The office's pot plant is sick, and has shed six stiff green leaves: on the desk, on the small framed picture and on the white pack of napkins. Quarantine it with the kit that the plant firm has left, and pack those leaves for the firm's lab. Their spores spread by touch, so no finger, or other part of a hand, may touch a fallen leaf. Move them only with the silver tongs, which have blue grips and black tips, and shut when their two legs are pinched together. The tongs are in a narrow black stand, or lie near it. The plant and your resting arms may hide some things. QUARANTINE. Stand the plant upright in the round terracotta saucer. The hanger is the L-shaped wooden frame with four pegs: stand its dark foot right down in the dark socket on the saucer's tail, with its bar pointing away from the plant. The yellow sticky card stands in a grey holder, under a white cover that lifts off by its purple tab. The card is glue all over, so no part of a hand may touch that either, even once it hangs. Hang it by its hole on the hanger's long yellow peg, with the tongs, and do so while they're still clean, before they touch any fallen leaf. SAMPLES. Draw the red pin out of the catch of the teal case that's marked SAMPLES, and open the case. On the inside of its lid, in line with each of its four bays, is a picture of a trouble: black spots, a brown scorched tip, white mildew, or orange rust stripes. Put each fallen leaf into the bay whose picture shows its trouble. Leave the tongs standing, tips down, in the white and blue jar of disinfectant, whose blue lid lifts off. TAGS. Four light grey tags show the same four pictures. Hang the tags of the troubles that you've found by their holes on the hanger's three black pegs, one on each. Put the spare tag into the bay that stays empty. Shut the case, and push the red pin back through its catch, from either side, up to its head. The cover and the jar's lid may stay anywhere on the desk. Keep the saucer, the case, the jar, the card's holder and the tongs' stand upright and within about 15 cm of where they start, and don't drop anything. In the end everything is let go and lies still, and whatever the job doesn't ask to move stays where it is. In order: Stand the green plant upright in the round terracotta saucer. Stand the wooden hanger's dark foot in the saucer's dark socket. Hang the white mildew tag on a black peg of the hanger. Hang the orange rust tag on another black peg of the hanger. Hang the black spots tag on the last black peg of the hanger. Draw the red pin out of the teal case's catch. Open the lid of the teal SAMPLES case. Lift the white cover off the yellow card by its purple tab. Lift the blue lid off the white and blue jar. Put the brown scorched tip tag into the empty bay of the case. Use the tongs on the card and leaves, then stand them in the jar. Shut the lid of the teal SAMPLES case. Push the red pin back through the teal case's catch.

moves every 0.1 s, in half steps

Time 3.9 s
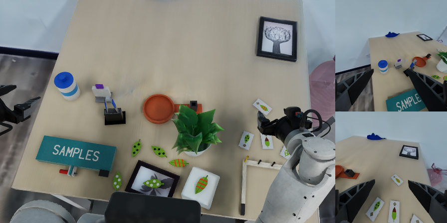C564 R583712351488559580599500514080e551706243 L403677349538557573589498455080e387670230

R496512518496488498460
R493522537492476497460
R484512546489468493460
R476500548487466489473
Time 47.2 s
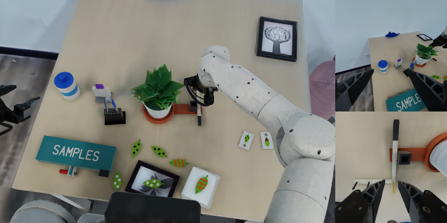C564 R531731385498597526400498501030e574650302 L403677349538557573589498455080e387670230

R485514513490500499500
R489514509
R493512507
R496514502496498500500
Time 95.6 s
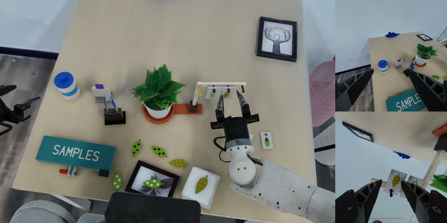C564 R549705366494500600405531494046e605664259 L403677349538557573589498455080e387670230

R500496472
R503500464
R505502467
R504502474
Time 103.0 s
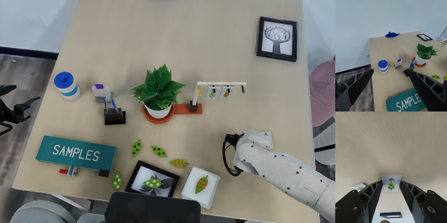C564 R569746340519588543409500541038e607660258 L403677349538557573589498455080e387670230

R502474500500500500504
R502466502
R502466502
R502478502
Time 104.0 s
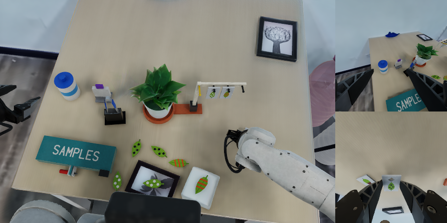C564 R569739341519588543410497544038e608658257 L403677349538557573589498455080e387670230

R496486504512526519500
R496486504512528521500
R496486504512528521500
R494484504512526521500
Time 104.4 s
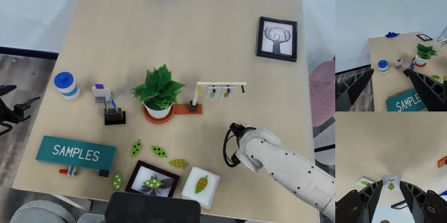C564 R568735343514586549425477562038e609657255 L403677349538557573589498455080e387670230

R494486502510526521500
R496486504510528521500
R496484504510528523500
R494484504510526523500
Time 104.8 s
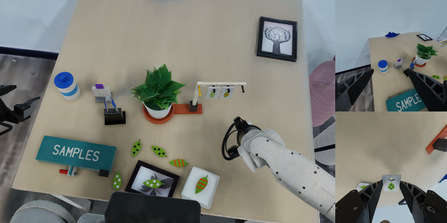C564 R567732344510584553444461573037e610656253 L403677349538557573589498455080e387670230

R496484504510526523500
R496486504508526523500
R498486504508526523500
R496486504508526525500
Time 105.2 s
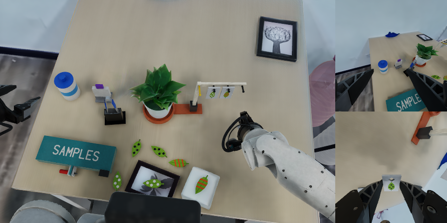C564 R566728346506582557468447579037e610656250 L403677349538557573589498455080e387670230

R496486504508526525500
R496486504508526523500
R496486502506526526500
R496486502506526526500
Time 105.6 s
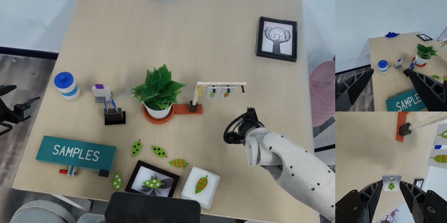C564 R565724347502579561495439579037e611656248 L403677349538557573589498455080e387670230

R498486504506526526500e498512482
R494488502504524528500e497514482
R492496499502524528500
R492494499504524528500
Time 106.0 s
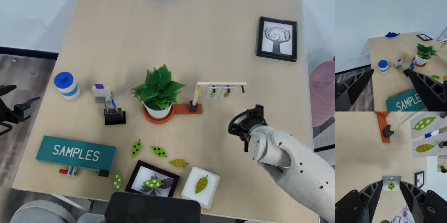C564 R564720349498576565522437574037e611658245 L403677349538557573589498455080e387670230

R492490503504524528500
R494492501502524528500
R492490503503524530500
R492490501503522530500
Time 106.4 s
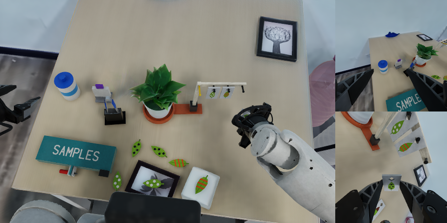C564 R564717351494573568545441567037e610659243 L403677349538557573589498455080e387670230

R492492501502522528500
R492492501501522530500
R490492501501522532500
R492492503503522530500
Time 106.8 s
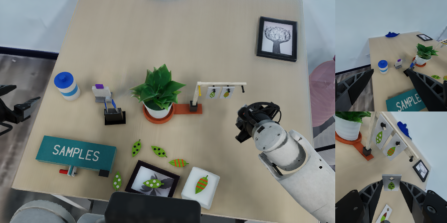C564 R563712352490569572569453555037e608664239 L403677349538557573589498455080e387670230

R490494501501522530500
R490492501499522532500
R490490503501520532500
R490490503501520532500e485526487
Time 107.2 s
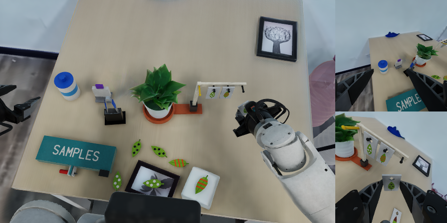C564 R561709354486565574586470542037e604671236 L403677349538557573589498455080e387670230

R490490503499520534500e485524489
R492486505501520532500
R495486506501520532500
R490490505499520534500
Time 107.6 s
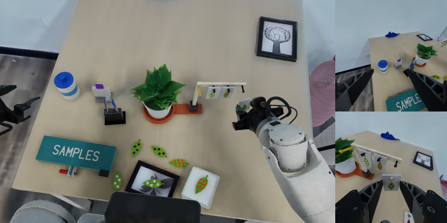C564 R560706355482561577595492529037e600677234 L403677349538557573589498455080e387670230

R493490509499518530500e486518499
R493494513498514526500e497506506
R501496516499508512500
R501498516
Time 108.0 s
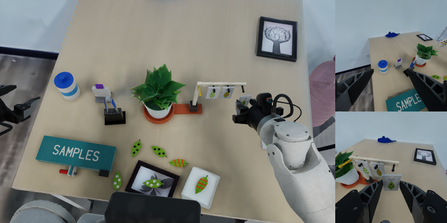C564 R559705357479559578598506521037e598680235 L403677349538557573589498455080e387670230

R497500512e515482515
R499502512e521474514
R507500513
R505500514
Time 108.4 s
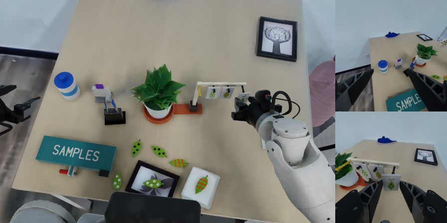C564 R559705359479559578598507521037e600678238 L403677349538557573589498455080e387670230

R503500510
Re510486505
Re510484503
R504500500
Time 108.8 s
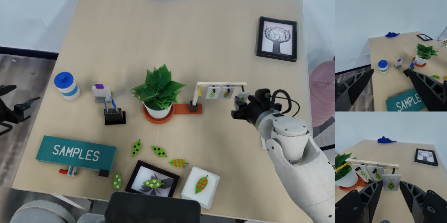C564 R559705361479559578598507521037e601676239 L403677349538557573589498455080e387670230

hold
hold
hold
R500504502
R499508506
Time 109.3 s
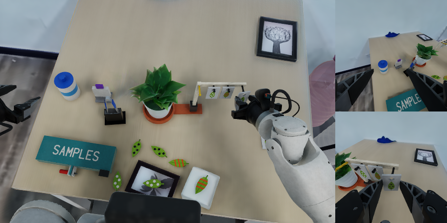C564 R559706361480559578598506521037e602676239 L403677349538557573589498455080e387670230

R499504506
R498498504e506492505
Re506490503
R504498500
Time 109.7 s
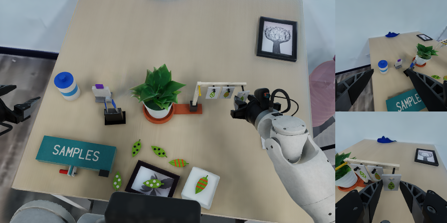C564 R559706361479559578598506521037e602675240 L403677349538557573589498455080e387670230

hold
hold
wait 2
R500500502498500498500
R500502504
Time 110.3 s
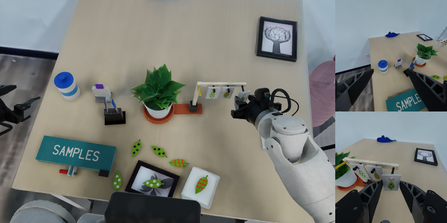C564 R559706361480560578598506521037e602675240 L403677349538557573589498455080e387670230

R499500506
R499502506e511484509
R501502506e513480509
R506498505
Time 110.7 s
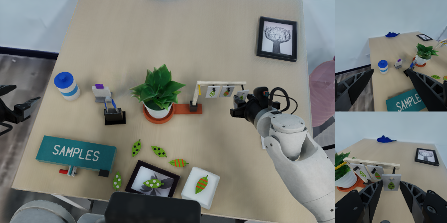C564 R559706362480560578598506521037e603673242 L403677349538557573589498455080e387670230

R505498508
R501502508
R501502510
R499502510e505492512
